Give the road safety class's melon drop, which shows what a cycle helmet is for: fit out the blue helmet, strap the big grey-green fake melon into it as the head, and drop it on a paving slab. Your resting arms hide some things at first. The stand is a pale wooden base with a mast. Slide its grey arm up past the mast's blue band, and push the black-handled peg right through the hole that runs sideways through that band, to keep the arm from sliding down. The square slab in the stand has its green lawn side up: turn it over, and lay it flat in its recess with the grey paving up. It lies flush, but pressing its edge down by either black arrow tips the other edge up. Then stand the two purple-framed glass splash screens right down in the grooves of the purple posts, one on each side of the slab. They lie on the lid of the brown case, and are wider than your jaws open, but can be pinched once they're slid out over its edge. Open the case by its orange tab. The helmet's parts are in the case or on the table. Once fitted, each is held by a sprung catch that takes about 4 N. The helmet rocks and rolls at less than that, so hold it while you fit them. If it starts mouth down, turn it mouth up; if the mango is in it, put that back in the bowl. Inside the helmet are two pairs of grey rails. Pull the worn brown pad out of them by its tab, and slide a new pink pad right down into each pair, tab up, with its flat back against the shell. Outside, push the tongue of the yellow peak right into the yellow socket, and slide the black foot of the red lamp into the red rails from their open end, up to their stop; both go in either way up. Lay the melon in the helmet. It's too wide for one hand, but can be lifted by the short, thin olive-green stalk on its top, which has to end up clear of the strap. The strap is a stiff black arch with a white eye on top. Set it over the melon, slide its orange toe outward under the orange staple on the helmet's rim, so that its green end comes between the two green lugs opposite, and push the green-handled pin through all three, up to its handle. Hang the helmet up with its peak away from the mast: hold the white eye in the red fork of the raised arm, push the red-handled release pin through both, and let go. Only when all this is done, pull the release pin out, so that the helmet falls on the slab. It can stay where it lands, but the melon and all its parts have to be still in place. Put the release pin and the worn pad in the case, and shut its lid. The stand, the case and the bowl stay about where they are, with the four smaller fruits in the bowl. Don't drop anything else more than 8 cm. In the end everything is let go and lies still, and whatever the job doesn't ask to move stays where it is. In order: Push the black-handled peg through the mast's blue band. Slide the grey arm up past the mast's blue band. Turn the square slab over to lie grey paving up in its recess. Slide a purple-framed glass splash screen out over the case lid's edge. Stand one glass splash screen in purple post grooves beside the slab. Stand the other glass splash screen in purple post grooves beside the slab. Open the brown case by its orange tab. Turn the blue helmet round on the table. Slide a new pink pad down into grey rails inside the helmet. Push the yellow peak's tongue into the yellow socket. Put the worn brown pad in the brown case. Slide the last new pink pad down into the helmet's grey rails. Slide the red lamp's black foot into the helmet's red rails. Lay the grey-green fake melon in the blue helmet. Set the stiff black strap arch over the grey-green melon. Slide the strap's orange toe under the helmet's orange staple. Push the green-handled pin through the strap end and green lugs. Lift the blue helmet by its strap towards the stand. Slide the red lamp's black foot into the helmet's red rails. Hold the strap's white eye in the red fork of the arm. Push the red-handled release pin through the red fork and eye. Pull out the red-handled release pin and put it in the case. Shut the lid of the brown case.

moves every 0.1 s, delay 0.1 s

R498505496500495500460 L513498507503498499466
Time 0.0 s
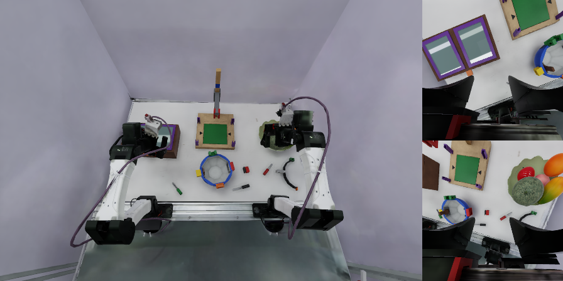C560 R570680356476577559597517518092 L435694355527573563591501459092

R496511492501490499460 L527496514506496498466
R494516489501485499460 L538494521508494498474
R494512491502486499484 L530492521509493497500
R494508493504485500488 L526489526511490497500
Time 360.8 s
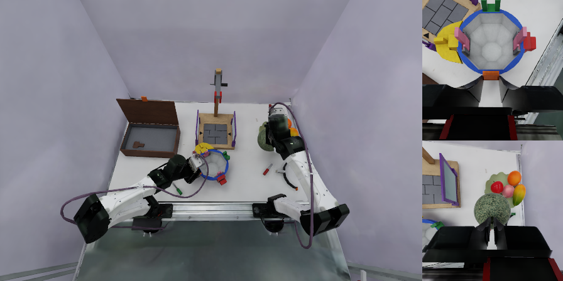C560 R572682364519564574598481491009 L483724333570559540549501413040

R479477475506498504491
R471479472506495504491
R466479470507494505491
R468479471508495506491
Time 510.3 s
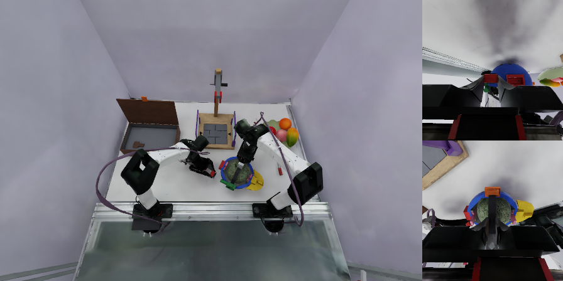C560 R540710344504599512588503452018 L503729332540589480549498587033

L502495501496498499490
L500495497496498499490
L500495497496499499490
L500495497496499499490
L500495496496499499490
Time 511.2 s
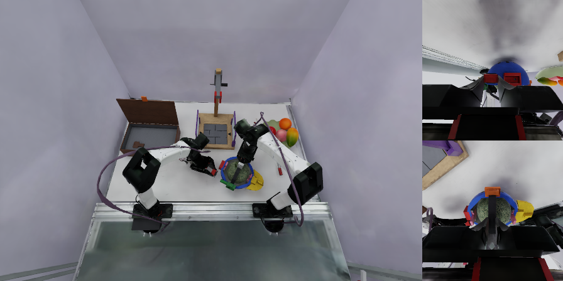C560 R540710344504599512588503452018 L504728333542588478548499588033

hold
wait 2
L502499503
L503498506
L505498508501500501490
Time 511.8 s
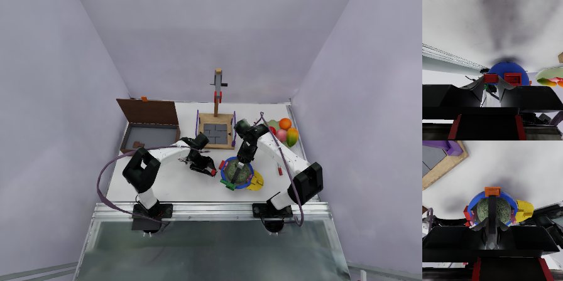C560 R540710344504599512588503452018 L504727333542588477548500588033

L505499509
L504502508
L503504507500500503490
L501505506500500503490
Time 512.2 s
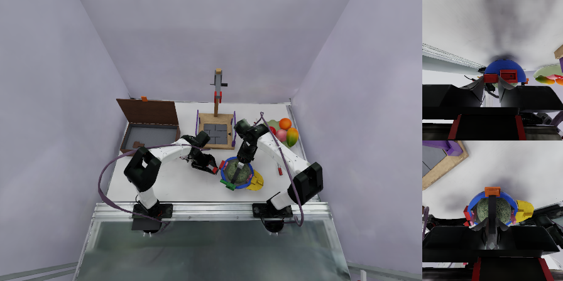C560 R540710344504599512588503452018 L506725335542588478548499588033

L500505504
L498505502
L498505502
L498505502
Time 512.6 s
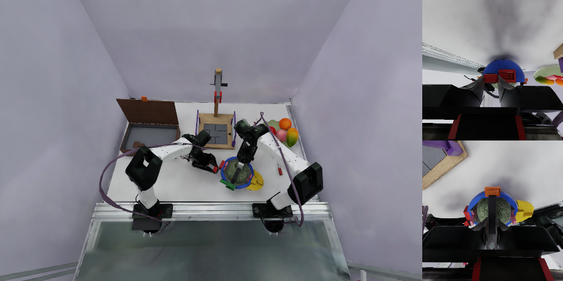C560 R540710344504599512588503452018 L507725336542588477548500588033

L499505502
L499505502
L499504502
L499503502
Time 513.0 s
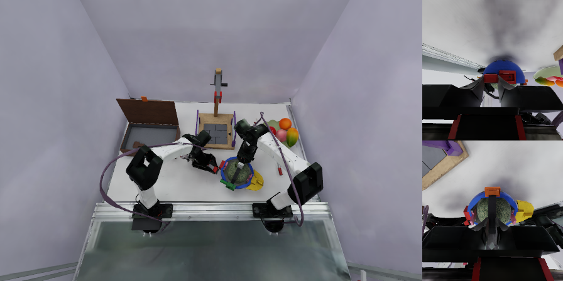C560 R540710344504599512588503452018 L507726336541588477548501588033

L499501502
hold
hold
hold
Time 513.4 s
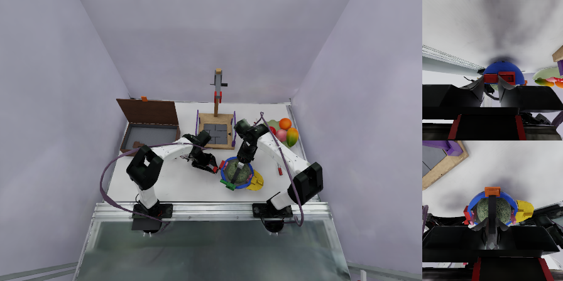C560 R540710344504599512588503452018 L506727336540589478548500588033

hold
L501500501
L501500502
L501500503
L501500503
L500500503
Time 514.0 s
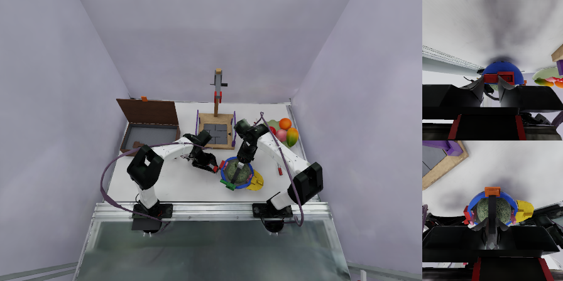C560 R540710344504599512588503452018 L507727337540589478547500588033

L500500503
L501500505
L501499506
L501499506
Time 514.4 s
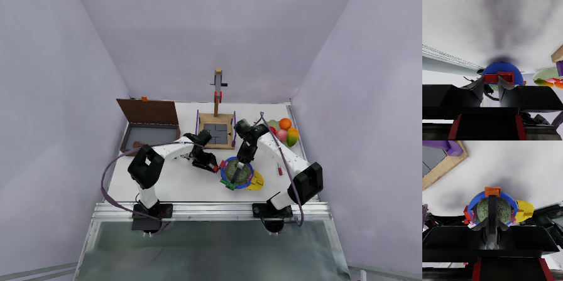C560 R540710344504599512588503452018 L507727337539589477547502588033

L501499505
L501499504
L501499504
L501498504
L501498504
L502499504
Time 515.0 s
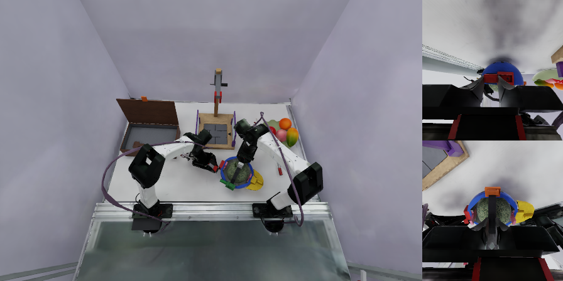C560 R540710344503599513588503452018 L507727338539589477548502588033

L502499504
L502499503
L502499503
L502498503
